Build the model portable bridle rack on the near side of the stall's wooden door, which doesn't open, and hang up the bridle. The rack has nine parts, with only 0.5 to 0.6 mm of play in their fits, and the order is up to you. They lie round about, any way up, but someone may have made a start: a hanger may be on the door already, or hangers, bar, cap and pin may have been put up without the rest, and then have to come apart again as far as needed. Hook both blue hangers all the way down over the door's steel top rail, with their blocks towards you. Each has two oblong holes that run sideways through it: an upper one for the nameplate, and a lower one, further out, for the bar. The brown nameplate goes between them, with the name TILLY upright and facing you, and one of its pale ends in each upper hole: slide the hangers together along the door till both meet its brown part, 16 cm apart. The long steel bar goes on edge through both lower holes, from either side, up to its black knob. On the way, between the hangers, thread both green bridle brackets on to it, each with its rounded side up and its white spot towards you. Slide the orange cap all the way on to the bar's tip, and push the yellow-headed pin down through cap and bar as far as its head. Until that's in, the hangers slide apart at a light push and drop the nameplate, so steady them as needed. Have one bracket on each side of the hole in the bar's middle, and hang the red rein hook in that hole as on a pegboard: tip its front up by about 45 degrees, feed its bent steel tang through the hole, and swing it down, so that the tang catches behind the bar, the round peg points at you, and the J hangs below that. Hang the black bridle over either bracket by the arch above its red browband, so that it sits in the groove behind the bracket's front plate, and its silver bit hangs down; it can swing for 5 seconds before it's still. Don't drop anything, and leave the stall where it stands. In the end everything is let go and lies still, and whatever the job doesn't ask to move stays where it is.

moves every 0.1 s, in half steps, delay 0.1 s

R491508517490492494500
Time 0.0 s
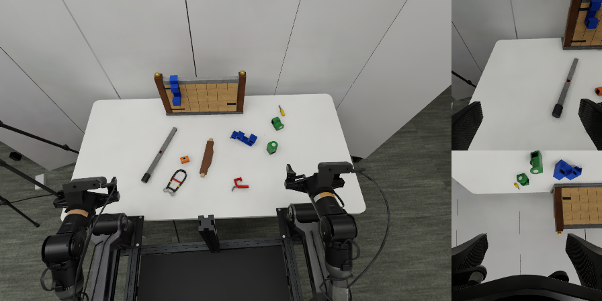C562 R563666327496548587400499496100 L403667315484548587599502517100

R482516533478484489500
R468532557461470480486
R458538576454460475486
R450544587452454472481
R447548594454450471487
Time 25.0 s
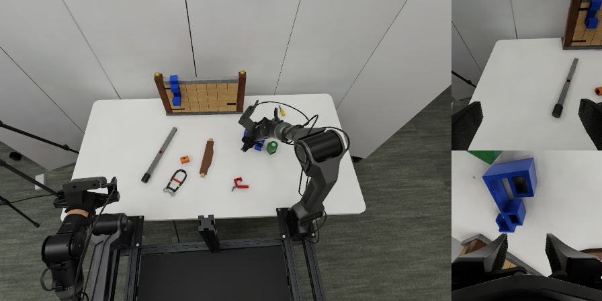C562 R521716386474585545439522424047 L403667315484548587599502517100

R491506500527578528500
R499504498528580526500
R509510495526580522500
R516516491527580519500
R520520491528580517500
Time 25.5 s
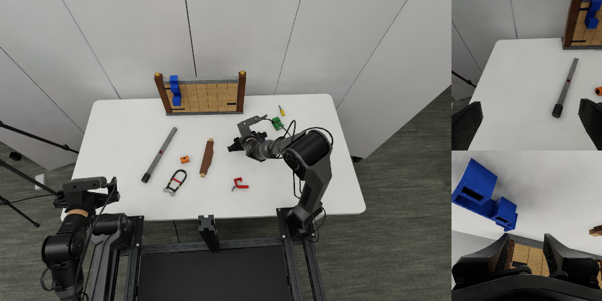C562 R518716384489571570406516469043 L403667315484548587599502517100

R525520491530580513500
R527520492532576512500
R528518493535574510500
R528514493532562507500
R527512492528550505500
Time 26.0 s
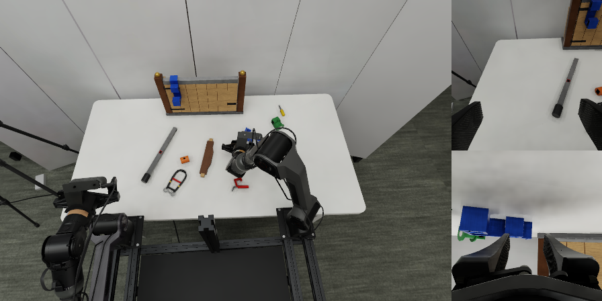C562 R521721381521557579403505522043 L403667315484548587599502517100

R521504493518530499500
R518500495510514497500
R511498496506506494500
R510498497503504494500
R510498497503502494500
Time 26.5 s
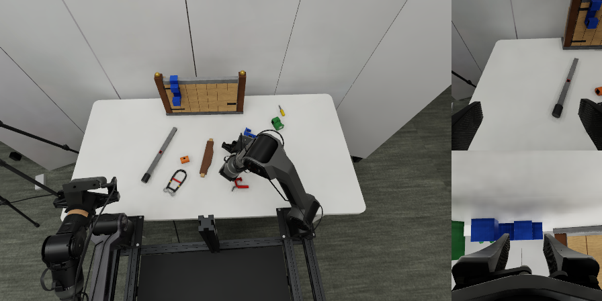C562 R523723380532552579408499538043 L403667315484548587599502517100

R510498497503502494500
R508498498503502494500
R506500499
R504500500
hold
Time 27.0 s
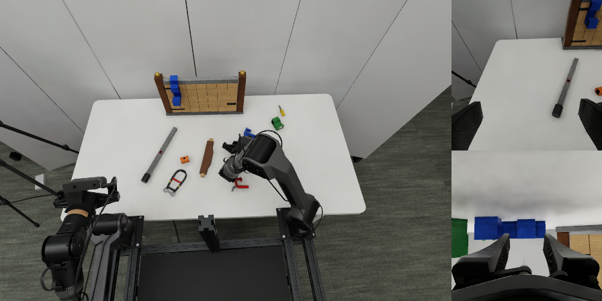C562 R524722380535549580408501540043 L403667315484548587599502517100

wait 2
R504504507
R507506517
R510514526
R511518535
R509520536
R507522537
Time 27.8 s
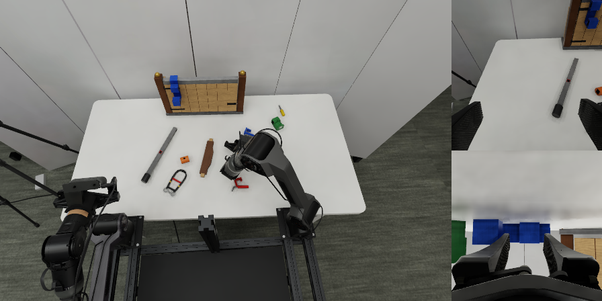C562 R527724384536548580408503540043 L403667315484548587599502517100

R505520529
R501518522
R496512514
R496508509
R496506505
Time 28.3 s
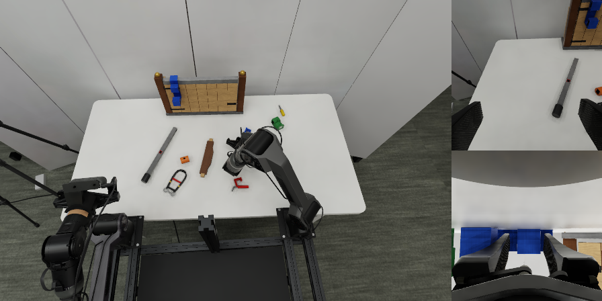C562 R528727388536548580408503540043 L403667315484548587599502517100

R497506502
R497506502
R495506503
R497506502
R497504502498498501460
R498502501500498500460
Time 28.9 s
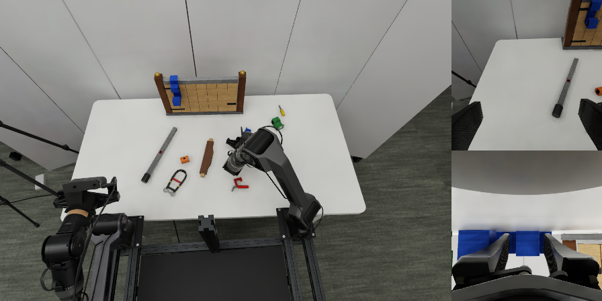C562 R528727388535549580408502539035 L403667315484548587599502517100

R500500500500500500473
R500500500500500500473
R500500500500500500473
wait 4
R500486500 L514498524498510497500
R502472499 L529496548494522494500
R501450502501500502490 L556494583491536489500
R505428504504502503490 L577494606491544484500
